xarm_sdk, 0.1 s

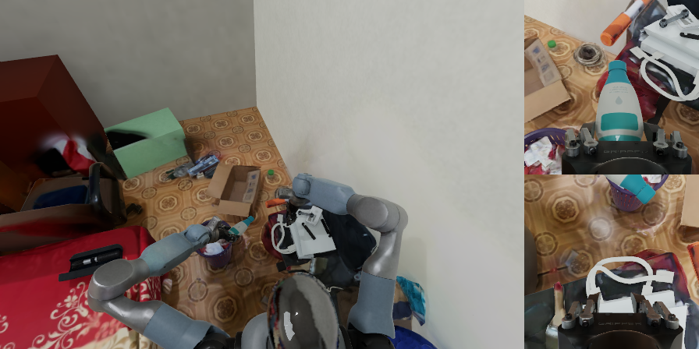R 549 -72 636, 1 16 -99, 100 -5 0, 44. L 538 195 568, 44 -44 -78, -72 -70 -1, 67. Camera -67 77 1722, 65 -3 -76, -5 -100 -1
right.set_servo_cartesian([548.9, -71.8, 636.1, 179.9, -9.1, 87.2])
right.set_gripper_position(361)
left.set_servo_cartesian([538.2, 194.6, 568.1, -179.3, -38.5, -46.3])
left.set_gripper_position(547)

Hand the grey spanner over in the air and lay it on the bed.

right.set_servo_cartesian([583.3, -123.1, 626.3, 179.9, -7.5, 78.7])
right.set_gripper_position(358)
left.set_servo_cartesian([559.9, 244.4, 540.8, -179.5, -36.9, -33.7])
left.set_gripper_position(385)
